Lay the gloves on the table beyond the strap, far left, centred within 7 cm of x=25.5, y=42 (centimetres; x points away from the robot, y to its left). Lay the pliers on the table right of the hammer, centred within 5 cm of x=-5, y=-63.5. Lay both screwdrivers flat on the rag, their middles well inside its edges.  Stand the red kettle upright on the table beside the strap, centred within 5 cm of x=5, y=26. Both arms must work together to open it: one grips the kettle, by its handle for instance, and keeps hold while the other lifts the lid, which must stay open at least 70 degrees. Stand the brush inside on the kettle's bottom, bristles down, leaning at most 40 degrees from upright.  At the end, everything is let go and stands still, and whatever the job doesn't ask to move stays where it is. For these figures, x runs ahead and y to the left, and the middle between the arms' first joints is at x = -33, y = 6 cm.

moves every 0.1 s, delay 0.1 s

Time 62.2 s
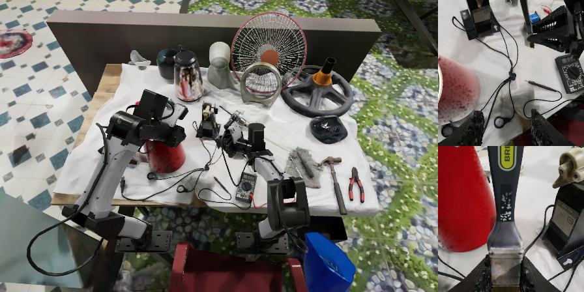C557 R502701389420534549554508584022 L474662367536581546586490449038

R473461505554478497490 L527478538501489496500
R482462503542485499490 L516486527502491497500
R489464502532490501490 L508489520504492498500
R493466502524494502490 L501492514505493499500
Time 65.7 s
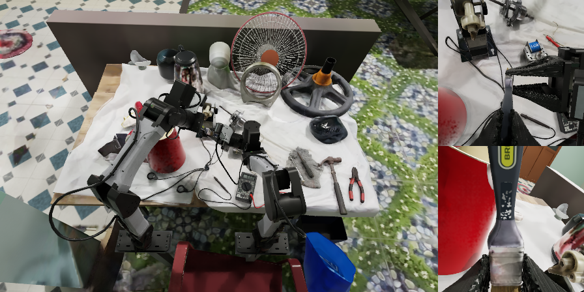C557 R493691390410514542533459585038 L488667383534580550590487458009

R500502501
R501503501 L499505501
R500502501 L500506501
R511500497 L500506501
R522499492 L500506501
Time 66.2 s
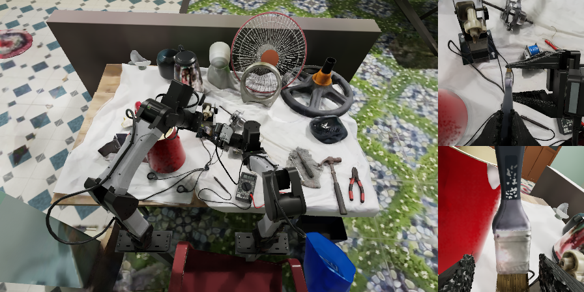C557 R493691390410514542533459585050 L487665382535578552590487458009

R540498488499505500500 L500505501
R554499485499508500500 L501504501
R564502486499515500500 L493493495503496502493
R567504489499519500500 L486482489507492503493
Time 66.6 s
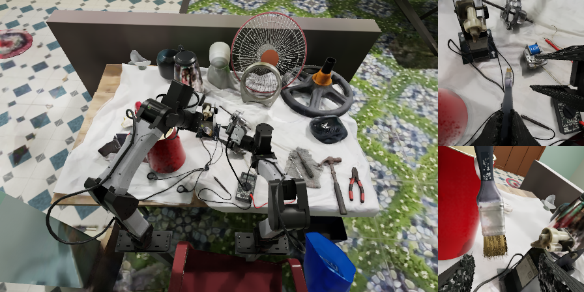C557 R507688388415514551543460581050 L487665382534578552590488459009

R560506492499519500500 L474466479514486505493
R553507496499517500500 L466449469520482505493
R530508498498510500500 L453444466520478505493
R514509498497505500500 L442449470517474504493
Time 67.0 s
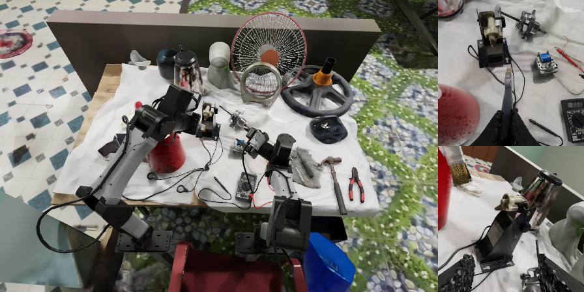C557 R528687386428513569559459569050 L482656377526572565594496468009

R502508498 L430469480506472503493
R500508498 L425480486498473502493
R500507498 L431496494491475500493
R500507498 L439509499487478500493
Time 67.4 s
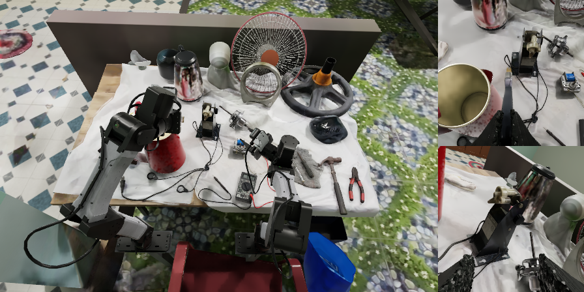C557 R530688386430513570561460568050 L464645373508565575600498492009

R500506498 L465532509481483501493
R500503499 L485548518477488501493
L500554521477489501493
L504552520479488500493
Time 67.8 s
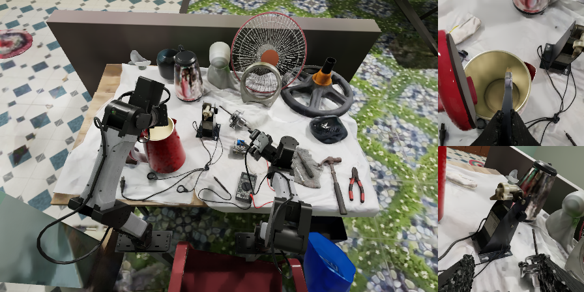C557 R530690385431514571562461569050 L453654380491576564599501512009

L503546517481486501493
L501542515483484502493
L496538512485484502493
L491538509485484504493
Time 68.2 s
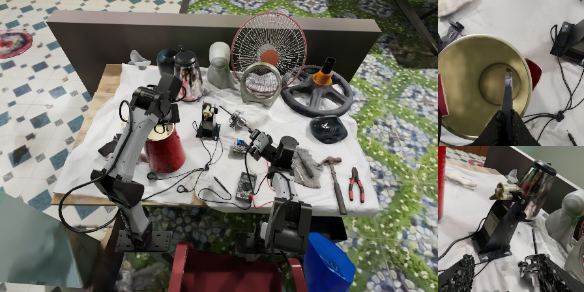C557 R530689386431514571562461568050 L456671389483587546597506523008

L487530505487486504493
L483524504489488504493
L483513498492491503493
L485503494495494503493
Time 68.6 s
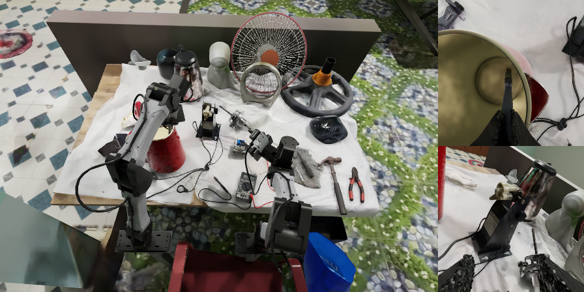C557 R530689386431514571562461568050 L456683394478591534594510533008

L489498491496497503493
L491497491496498503493
L491497491496498503493
L491497491496498503493
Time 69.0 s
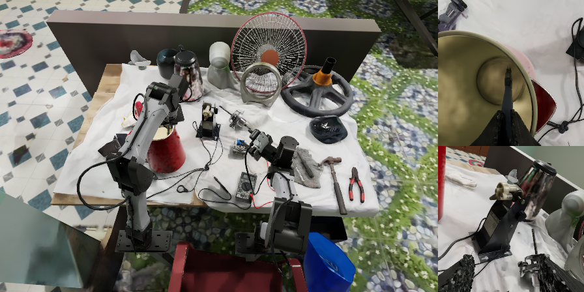C557 R530689385431514571562461568050 L455683394477592533593511535008

L491500492496498503493
L493502493496499503493
L495503496497499502493
L498502498
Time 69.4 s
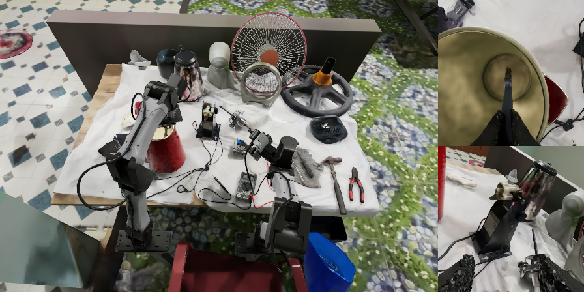C557 R530689385431514571562461568050 L453682393475592531592513536008

hold
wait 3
L497505501499499498493
L494511502497498497493
L491520503494497495493
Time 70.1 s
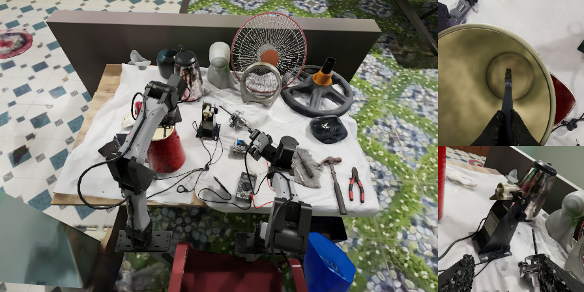C557 R530689385431514571562461568050 L452683392474592529592515537008

L492529503491497493493
L497537502488498491493
L500540501487499489493
L504537501488501489493
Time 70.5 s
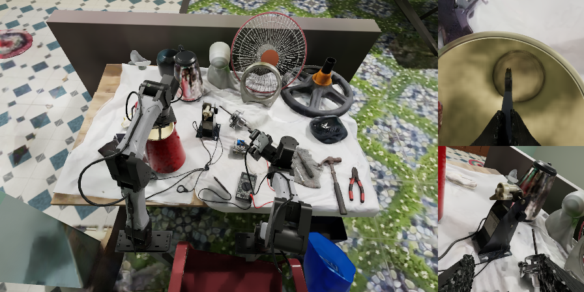C557 R530689385431514571562461568050 L446689393474595520589515543008

L505534501490501489493
L507530502493502490493
L508528501494503491493
L508524502496504492493
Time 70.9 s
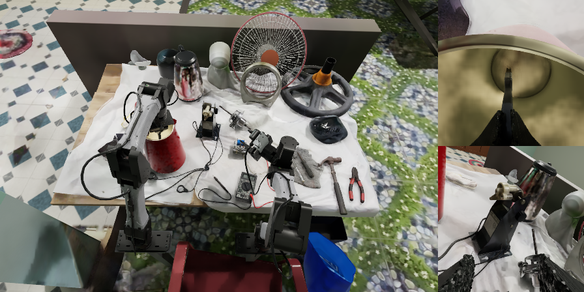C557 R530689385431514571562461568050 L444697392479597510588514544008

L508521503497504493493
L508517503498504494493
L509513503499503495493
L509511503499503495514
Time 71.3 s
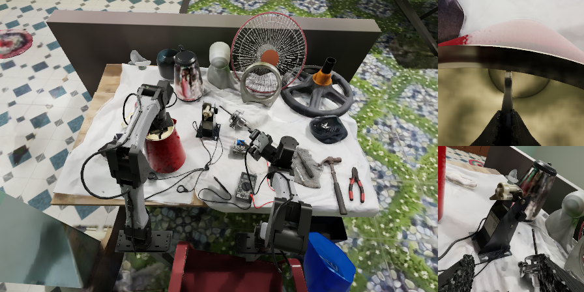C557 R530689385431514571562461568050 L444700392482598507589513544008

L508510502499503495510
L508510501499503496507
L508510501499503496500
L507507501499503496500
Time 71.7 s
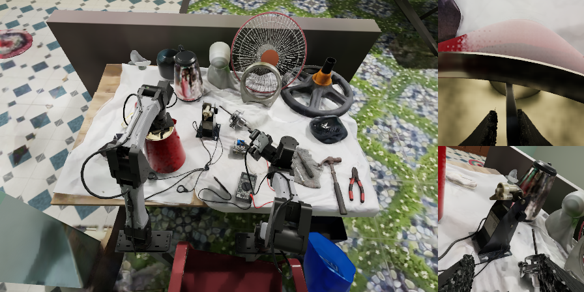C557 R530689385431514571562461568050 L444702392483598507589512543018

L505503502500502497500
L505495501501502499500
L504488500502501502500
L505477500505502504500
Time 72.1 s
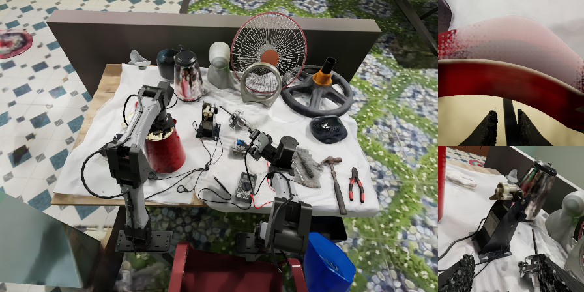C557 R530689385431514571562461568050 L446703393486599507590510542018

L507467502509502506500
L508459499511503509500
L509455494512503512500
L507448488514503512500
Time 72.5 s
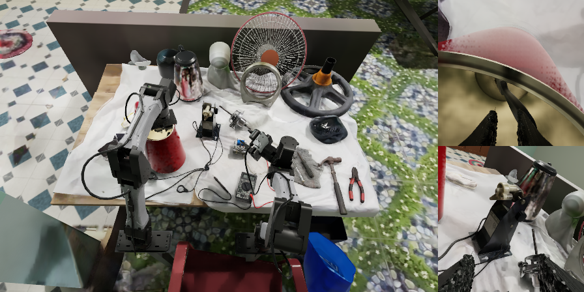C557 R530689385431514571562461568050 L448697396484597515592509539018

L507442485516503511500
L509435478518505507500
L508431473520507504500
L508433463519509501505
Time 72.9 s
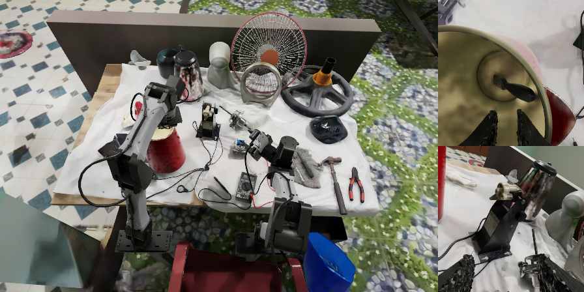C557 R530689385431514571562461568050 L454686394480594529594510533018

L509439454518512499505
L512454445513515499513
L515465442510516499511
L515474449508515499514
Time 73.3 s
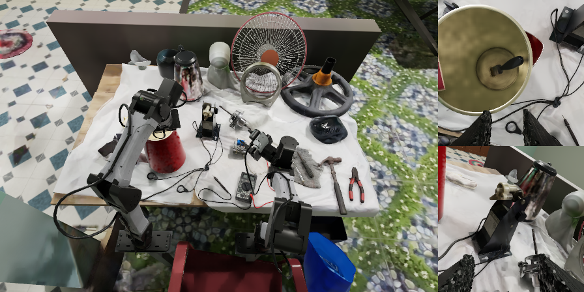C557 R530689385431514571562461568050 L458670379488589545598502521029

L514480455507513499509
L507486470505508499500
L502490483503504500500
L498493492
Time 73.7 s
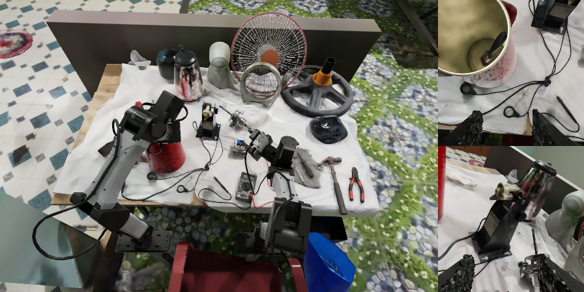C557 R530689385431514571562461568050 L462665367496586550600499509040

L498495493
L498495493
L498495493
L497495494
L496495494
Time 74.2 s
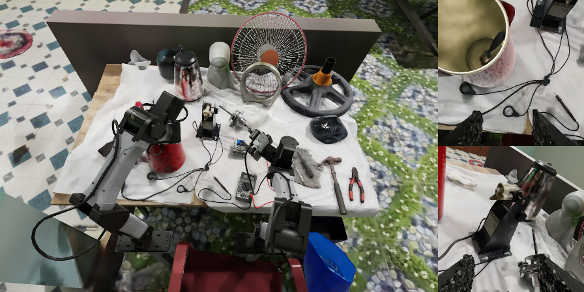C557 R530689385431514571562461568050 L462665367497586550600499508040

L496495496
L497496498
L498498500
L499499502
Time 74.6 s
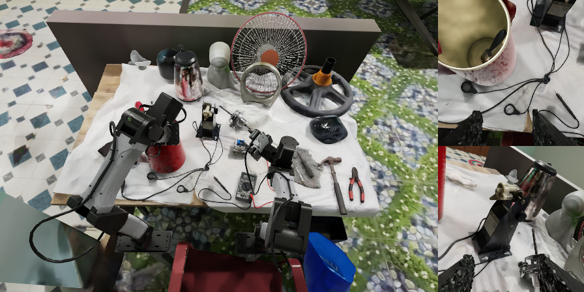C557 R530689385431514571562461568050 L462664365497586551600499507040

L499499502
L500499502
hold
hold
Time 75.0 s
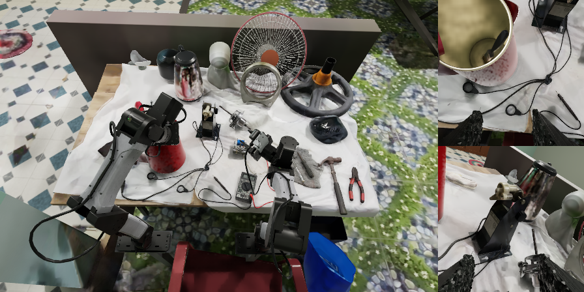C557 R530689385431514571562461568050 L461664365496586551600500508040

hold
hold
hold
hold
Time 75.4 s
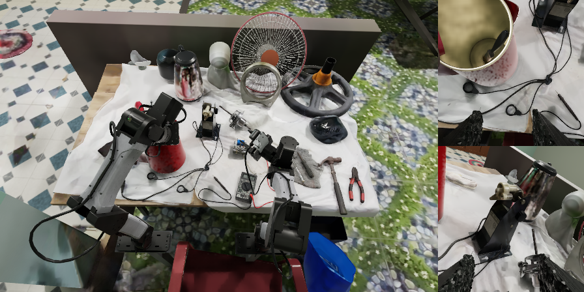C557 R530689385431514571562461568050 L461664365496586551600500508040

hold
hold
hold
hold
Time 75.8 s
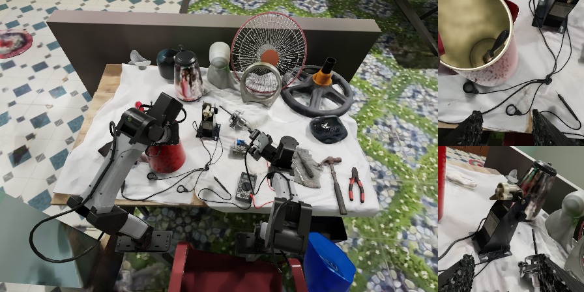C557 R530689385431514571562461568050 L461664365496586551600500508040

hold
hold
hold
hold
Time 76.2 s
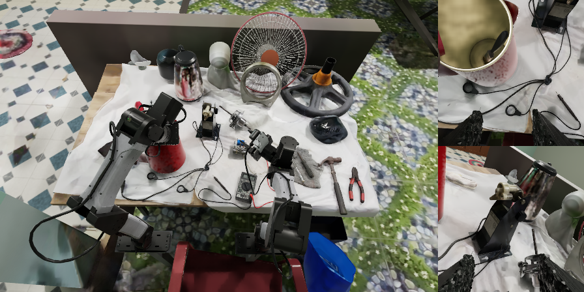C557 R530689385431514571562461568050 L461664365496586551600500508040

done
